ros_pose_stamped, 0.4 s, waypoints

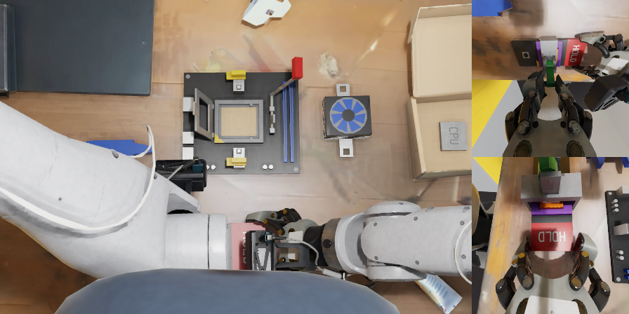R 218 -33 19, -7 76 -64, 100 9 0, 88. L 204 48 130, 1 -1 -100, 9 -100 1, 16. Camera 197 -6 1036, 16 1 -99, 6 -100 0
right_pose: {position: {x: 0.2181, y: -0.0326, z: 0.0186}, orientation: {x: -0.613, y: -0.668, z: -0.286, w: 0.312}}
right_gripper: {position: 0.0876}
left_pose: {position: {x: 0.2045, y: 0.0480, z: 0.1300}, orientation: {x: 0.999, y: 0.047, z: 0.006, w: 0.004}}
left_gripper: {position: 0.0163}

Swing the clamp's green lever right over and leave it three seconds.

right_gripper: {position: 0.0467}
left_pose: {position: {x: 0.1563, y: 0.0457, z: 0.0990}, orientation: {x: 0.998, y: 0.047, z: -0.043, w: 0.002}}
left_gripper: {position: 0.0014}
